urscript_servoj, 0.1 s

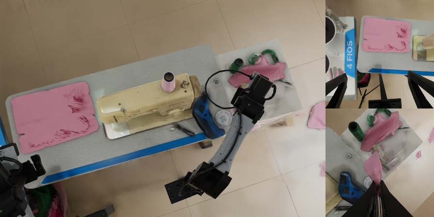R joints -52 92 85 -61 0 -5, 229 -521 195, 23 -30 -92, -74 -68 3, 8. L joints 12 77 99 -84 7 10, 276 271 317, 49 -1 -87, 1 -100 2, 98. Camera 95 -140 1487, 16 -6 -99, -36 -93 0
servoj([-0.9058, 1.6018, 1.4849, -1.0660, -0.0012, -0.0829]) # right
rq_move(233) # right
servoj([0.2179, 1.3359, 1.7250, -1.4604, 0.1196, 0.1790]) # left
rq_move(0) # left

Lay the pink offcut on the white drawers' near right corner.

servoj([-0.9514, 1.7480, 1.5667, -0.9671, -0.0088, -0.0887]) # right
rq_move(255) # right
servoj([0.2039, 1.3421, 1.7011, -1.4370, 0.1117, 0.1685]) # left
